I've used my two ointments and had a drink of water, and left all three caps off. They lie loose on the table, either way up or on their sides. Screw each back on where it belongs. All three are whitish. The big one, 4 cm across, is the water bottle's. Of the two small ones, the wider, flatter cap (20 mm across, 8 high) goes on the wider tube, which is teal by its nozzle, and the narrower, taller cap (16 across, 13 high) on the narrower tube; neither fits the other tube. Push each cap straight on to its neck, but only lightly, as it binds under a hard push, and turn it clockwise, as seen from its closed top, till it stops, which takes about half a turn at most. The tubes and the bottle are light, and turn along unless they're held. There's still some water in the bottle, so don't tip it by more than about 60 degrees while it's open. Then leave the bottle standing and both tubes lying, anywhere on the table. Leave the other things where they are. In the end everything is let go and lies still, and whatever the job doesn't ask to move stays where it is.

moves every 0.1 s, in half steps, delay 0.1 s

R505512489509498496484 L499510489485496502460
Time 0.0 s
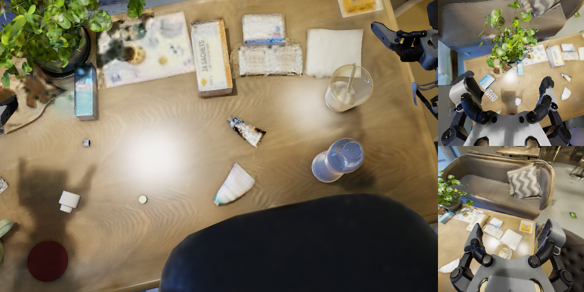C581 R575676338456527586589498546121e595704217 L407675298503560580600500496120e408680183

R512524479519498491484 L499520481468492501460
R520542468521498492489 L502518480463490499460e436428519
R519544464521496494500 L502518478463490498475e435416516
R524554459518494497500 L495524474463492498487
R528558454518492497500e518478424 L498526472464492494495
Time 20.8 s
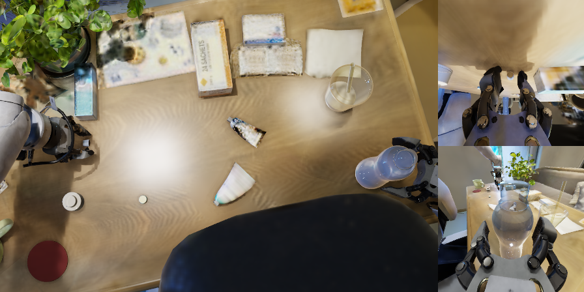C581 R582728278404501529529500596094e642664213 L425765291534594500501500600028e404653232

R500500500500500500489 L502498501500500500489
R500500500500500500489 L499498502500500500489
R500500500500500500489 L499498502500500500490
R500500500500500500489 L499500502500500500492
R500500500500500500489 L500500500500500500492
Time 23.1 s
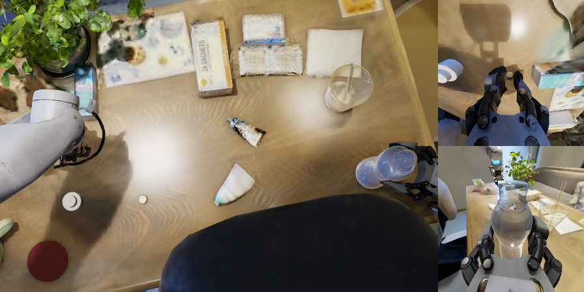C581 R582728278404501529529500596072e642664213 L422759290482598503503497600014e405646235

L499500489501504538490
L500504487501504538490
L498510487499504537490
L499512489499504537490
L498512491499502539490
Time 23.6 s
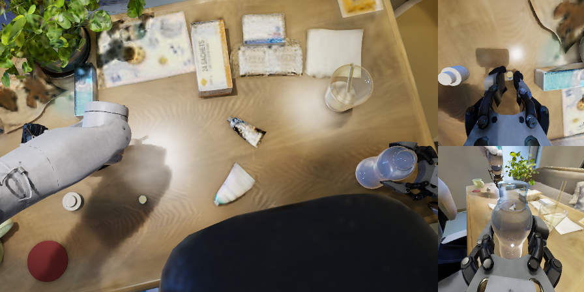C581 R582728278404501529529500596072e642664213 L420758289449586506507497600014e414650242

L500514492499502539490
L502514494499502531490
L502516494499502525490e560520524
L499512498499500516490e550506523
L497502503500502508490
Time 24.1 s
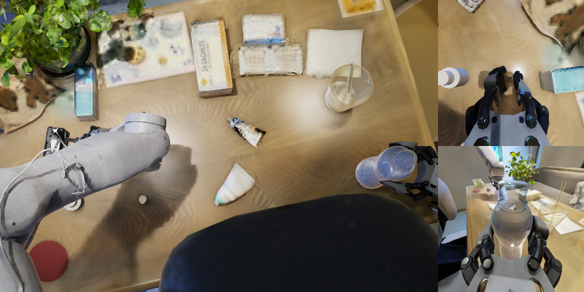C581 R582728278404501529529500596072e642664213 L420761287427569506508500600014e428658249

L497498503
hold
hold
hold
R490482499500498500490 L506490500500500500540
R481462501 L515478498500500500540
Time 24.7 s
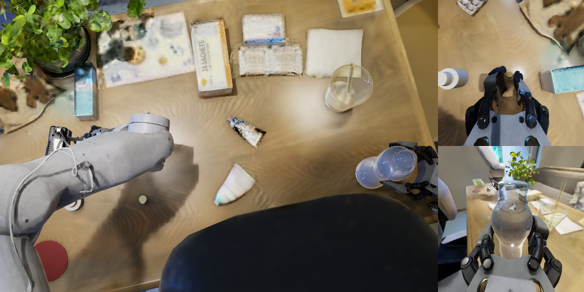C581 R581728278404501529529500596072e642664213 L420761288426567506508500600018e431657250

R458464500504494499490 L517474499502500501540
R437480496504490499490 L516478501500500500522e517466522
R434484497504492501490 L515482500500500500509e522462523
R431486501504492501490 L508474500498508493500
R427492501504492499490 L506474485490510483500
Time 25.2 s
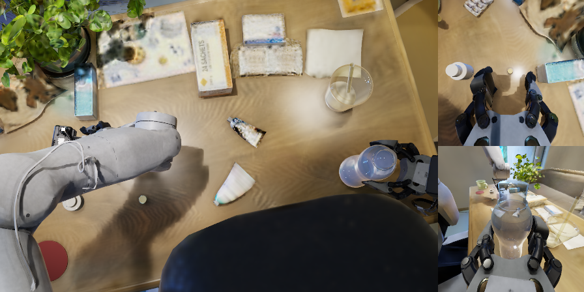C581 R569723278403502524524498597072e643661213 L424756287427568506509500600063e432651253

R429492502504492501490 L503472482489510480500
R429492502504492501490 L500476479492510479500e466434496
R427494501504490501490 L496480472492510479500e463434491
R427490501506490502490 L486478471490510483500
R429492502506492502490 L488482469491510481500
